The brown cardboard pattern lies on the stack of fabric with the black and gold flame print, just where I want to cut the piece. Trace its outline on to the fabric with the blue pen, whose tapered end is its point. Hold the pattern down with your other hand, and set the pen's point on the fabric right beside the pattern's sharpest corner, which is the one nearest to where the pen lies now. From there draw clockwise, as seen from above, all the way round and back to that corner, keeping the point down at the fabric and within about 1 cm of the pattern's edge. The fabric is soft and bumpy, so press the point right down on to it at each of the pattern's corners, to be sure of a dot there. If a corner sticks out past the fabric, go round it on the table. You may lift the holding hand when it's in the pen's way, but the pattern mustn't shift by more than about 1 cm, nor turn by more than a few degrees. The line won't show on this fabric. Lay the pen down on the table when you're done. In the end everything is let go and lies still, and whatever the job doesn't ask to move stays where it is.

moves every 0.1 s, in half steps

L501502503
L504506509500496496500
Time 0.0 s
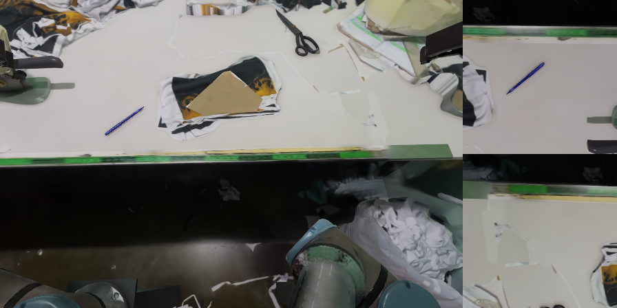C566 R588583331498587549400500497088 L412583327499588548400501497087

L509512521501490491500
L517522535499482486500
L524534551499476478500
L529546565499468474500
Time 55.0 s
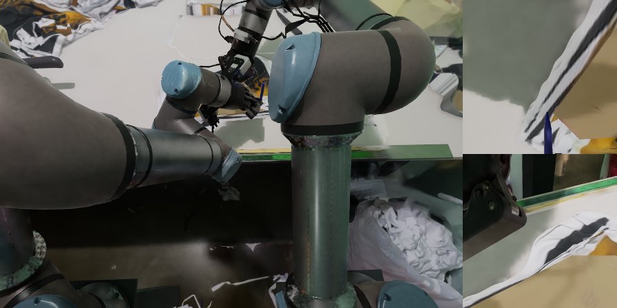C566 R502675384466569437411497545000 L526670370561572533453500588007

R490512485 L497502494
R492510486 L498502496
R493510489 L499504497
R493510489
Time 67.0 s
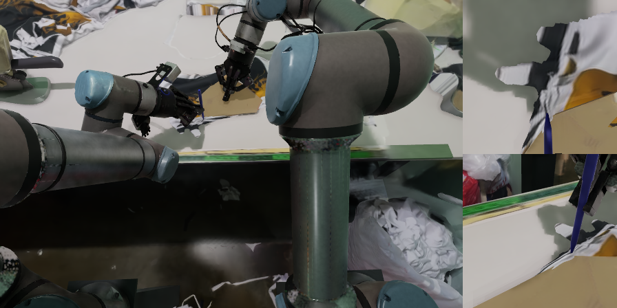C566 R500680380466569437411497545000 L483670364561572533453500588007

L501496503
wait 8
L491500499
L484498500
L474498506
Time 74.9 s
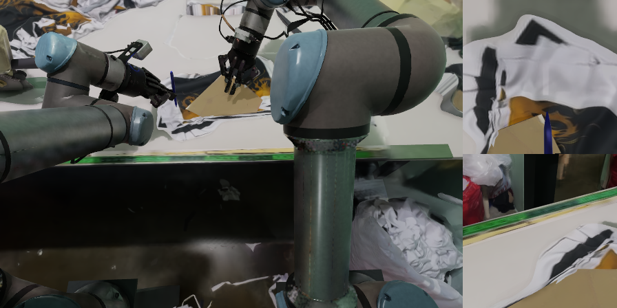C566 R504671381465569436411497545013 L464663372555579527452503588007

R530452512502500501491 L481492494488500514492
R530454512502500501504 L481494494488500514492
R530456512 L482496495488498514492
R532456512 L482498495486498513492
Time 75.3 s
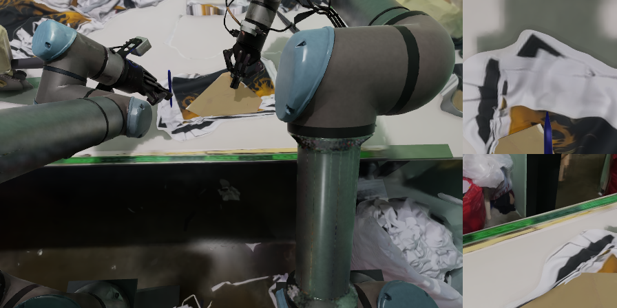C566 R507666382465569436411497545011 L461662371550583523451505587007

R534456513503500499513 L482500495486498513492
R532458512 L482500495487498511492
R532458512503500499514 L482502495489498512492
R531456513503500499514 L482502495489500512492
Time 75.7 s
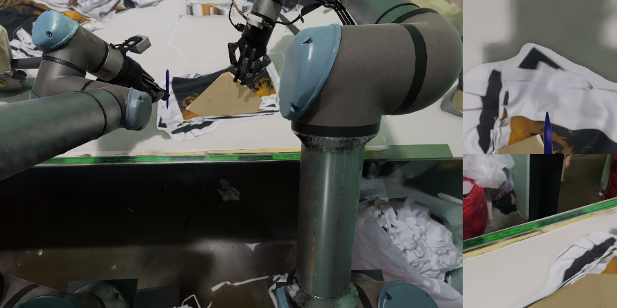C566 R511662383465569437411497545018 L459662371546587519450507586007

R534456513502500501514 L482504495488500514492
R534456513500500500514 L481504494488500514492
R532458512 L483504493488498514492
R532458512500500500514 L483504493488498514492
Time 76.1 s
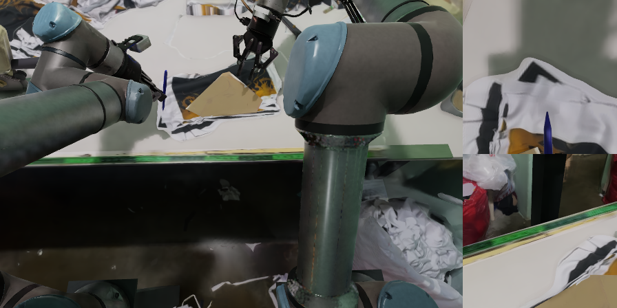C566 R514658384465569436411497545032 L456662370541590515450509586007

R532458512502500501514 L483504493488498514492
R532458512502500501514 L482506495488498514492
R534458513503500499514 L482506495488498514492
R532458512 L484506496489498512492
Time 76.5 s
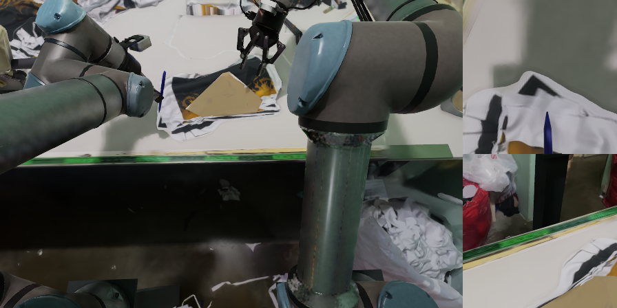C566 R518654386465569436411497545046 L454663369535593510448510585007

R532458512503500499514 L479508493486498517492
R532458512503500499514 L474510492482498520492
R528462511502500501514 L475512491483498518492
R521470507502500501514 L471514490480496523492
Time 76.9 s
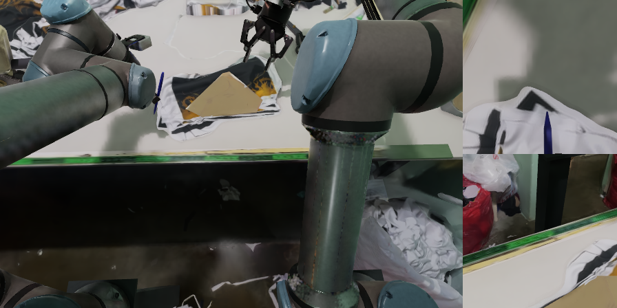C566 R521650387465569437411497545059 L451663368529596505447512584007

R513478505 L467516490478496527492
R510486503 L463518488476494530492
R505490503 L459518488474494533492
R503490502 L457520487474494533492
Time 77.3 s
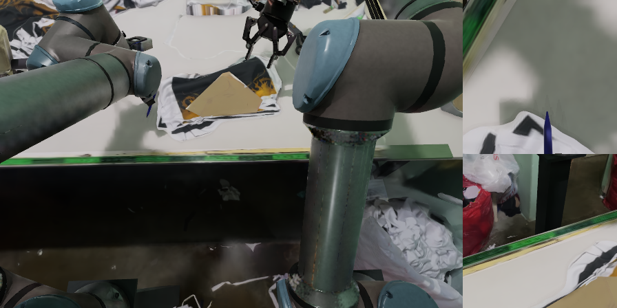C566 R523648387465569437411496545060 L447665367517598496444513581007

R503492502 L455520486473494535492
R502494501 L455520486473494535492
R500496500 L455518486473496535492
L455518486473496535492
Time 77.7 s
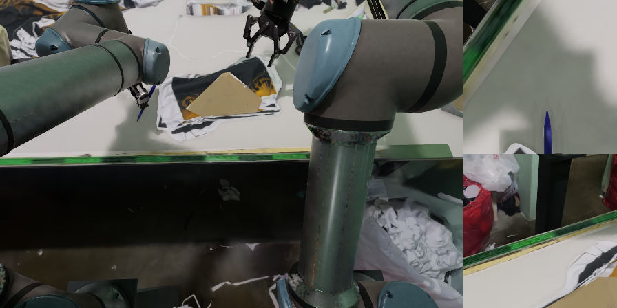C566 R523648387465569437411496545060 L442667366505599487440514579007

L455518486473496535492
L457518487475494536492
L457520487474494538492
L457522487475494539492
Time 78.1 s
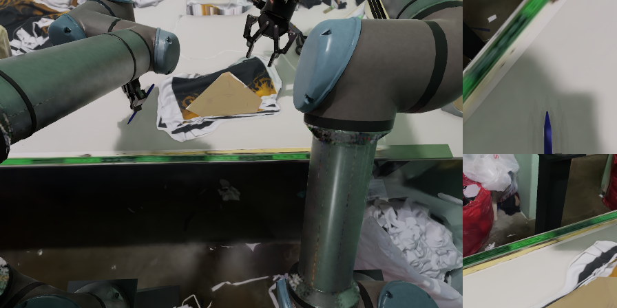C566 R523647387465570437411496545060 L437669364491597476437513576007

L457522487475496539492
L459524488475496539492
L459524488476496537492
L460526489478496538492
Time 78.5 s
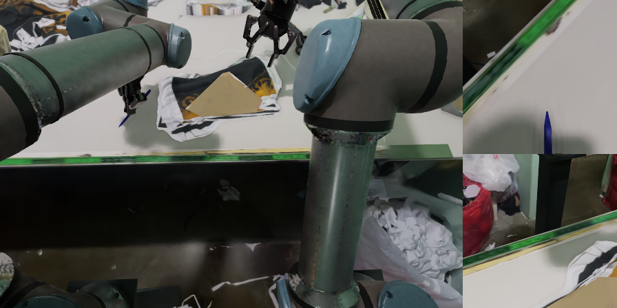C566 R523648387465569437411496545060 L432671363476591466433510574007

L462528490478496538492
L471522490483498530492
L473522491483498530492
L474522492484498528492
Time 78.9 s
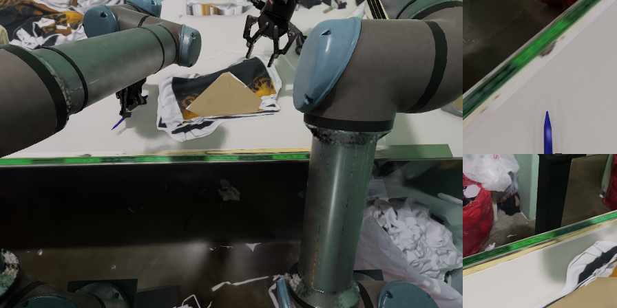C566 R523648387465569437411496545060 L427674362463583458431506572007

L479520493486498524492
L479520493486498524492
L481520494489498524492
L481520494489498524492
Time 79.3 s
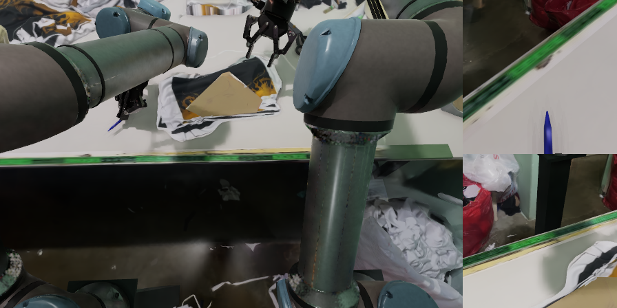C566 R523648387465569437411496545060 L424676361455576453430503571007

L484518496491498520492
L486518497492500514492
L487518495495500509492
L489516496497500505492
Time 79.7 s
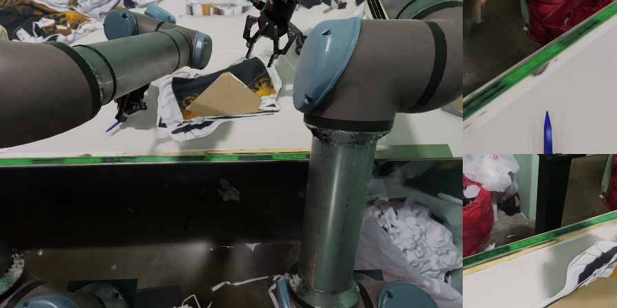C566 R523648387465569437411496545060 L422678360451572451429500571007

L489516496
L489516496
L490514497
L490514497
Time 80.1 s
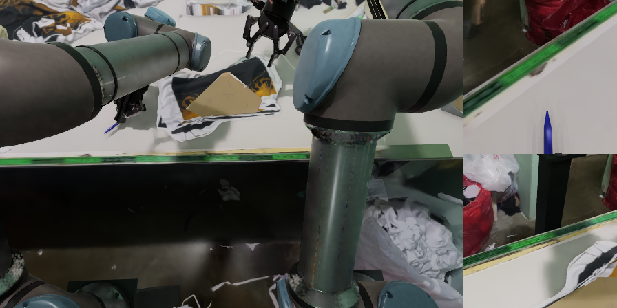C566 R523648387465569437411496545060 L421679360450571451429500571007

L493512496
L493512496
L493512496
L493512496
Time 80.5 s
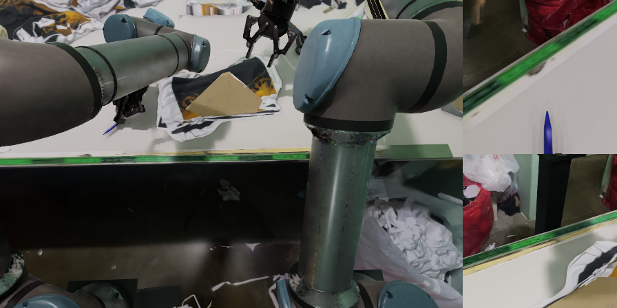C566 R523648387465569437411496545060 L420680360450571450429500571007

L493512496
L493512496
L495512497
L495512497
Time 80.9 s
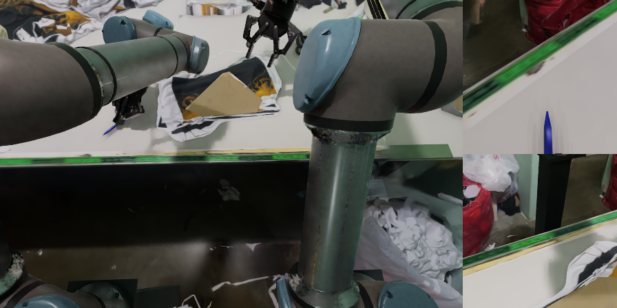C566 R523648387465569437411496545060 L420681360450571450429500571007

L495510497
L495510497
L495510497
L495510497
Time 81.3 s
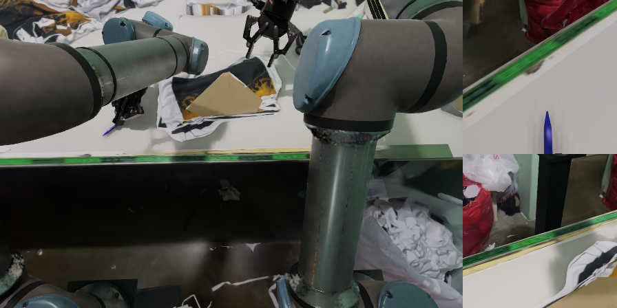C566 R523648387465569437411496545060 L419682360450571450429500571007

L495510497
L497510498
L497508498
L499508497
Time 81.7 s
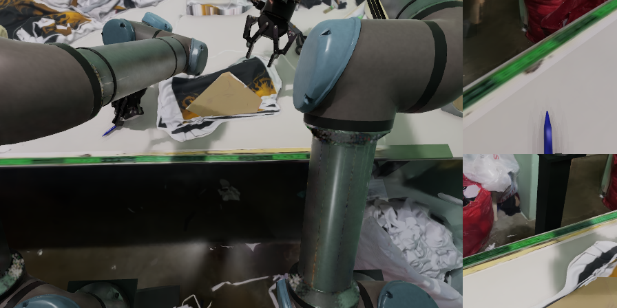C566 R523648387465569437411496545060 L419683360450571450429500571007

L499506497
L499506497
L499504497
hold
hold
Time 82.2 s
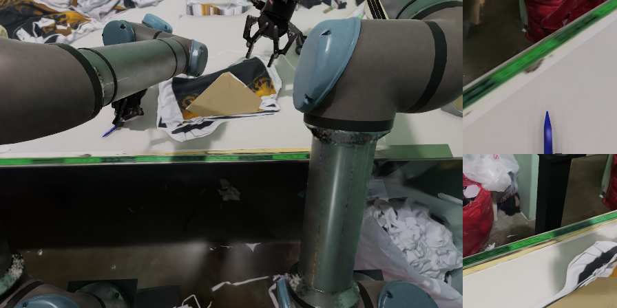C566 R523648387465569437411496545060 L418683359450571450429500571007

hold
L500500500500500500518
L502500501500500500518
L502500501500500500518
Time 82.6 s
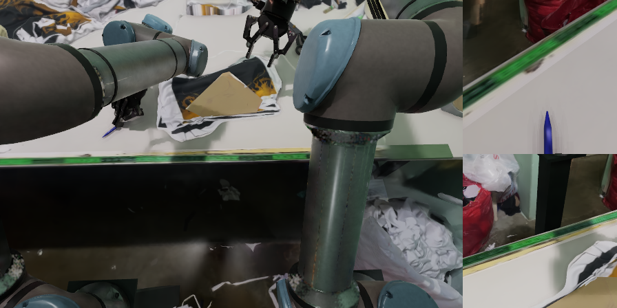C566 R523648387465569437411496545060 L418683359450571450429500571009

L502500501500500500518
L502498501500500500514
L501498503
hold
hold
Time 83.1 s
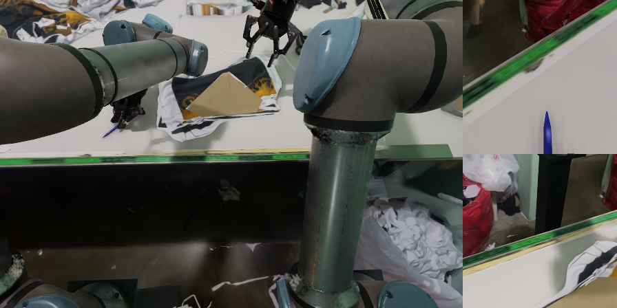C566 R523648387465569437411496545060 L419683359450571450429500571025

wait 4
L498488499
L498474499
L503450502500500500514
L508426509500500500514
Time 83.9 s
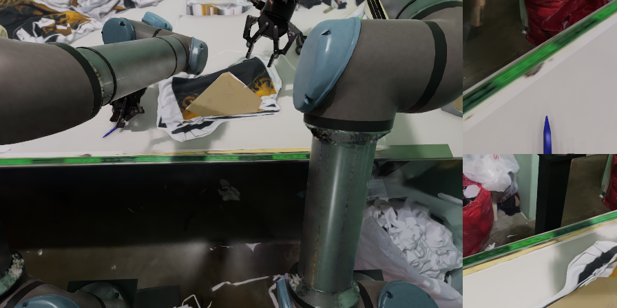C566 R523648387465569437411496545060 L419681359450571450429500571025

L520414518500500500525
L528408528500500500524
L536406534501500498526
L540406539501500498520
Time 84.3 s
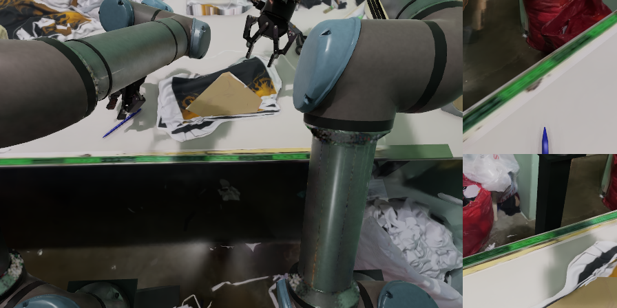C566 R523648387465569437411496545060 L421671362450570450429500571047

L537416535501500498514
L533426531502500501510
L525448521502500501505
L515466513
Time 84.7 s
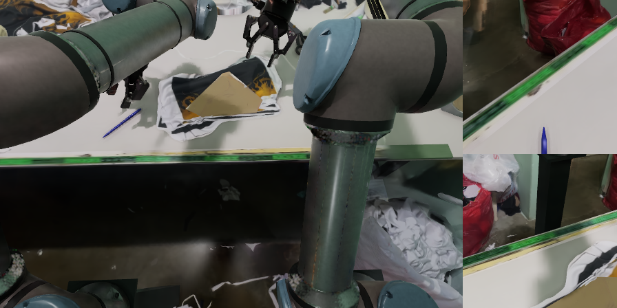C566 R523648387465569437411496545060 L425662366450571450429500571059

L509480508
L505490503
L503494502
L502496501
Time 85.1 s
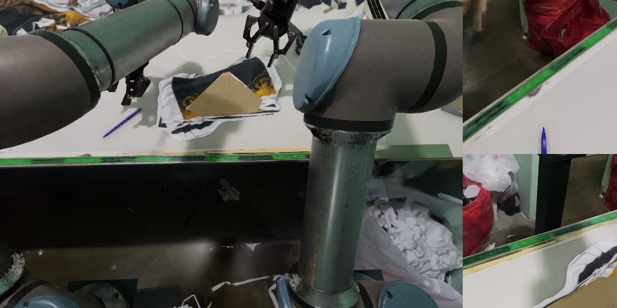C566 R523648387465569437411496545060 L426660367450571450429500571059

hold
hold
hold
hold
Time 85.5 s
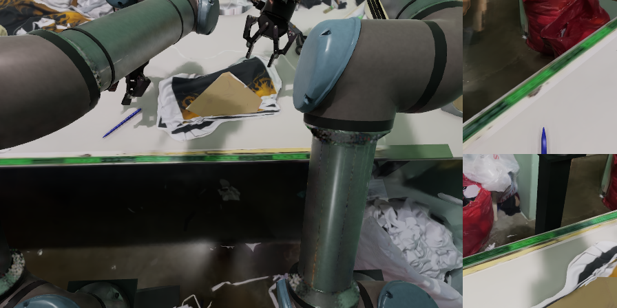C566 R523648387465569437411496545060 L426660367450571450429500571059

hold
hold
hold
hold
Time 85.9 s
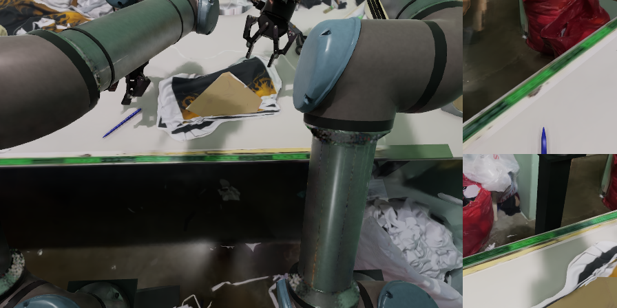C566 R523648387465569437411496545060 L426660367450571450429500571059

hold
hold
hold
hold
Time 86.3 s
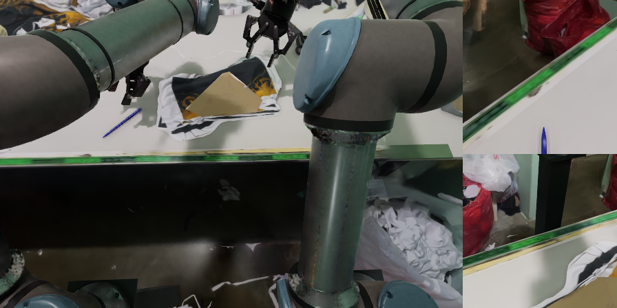C566 R523648387465569437411496545060 L426660367450571450429500571059

done
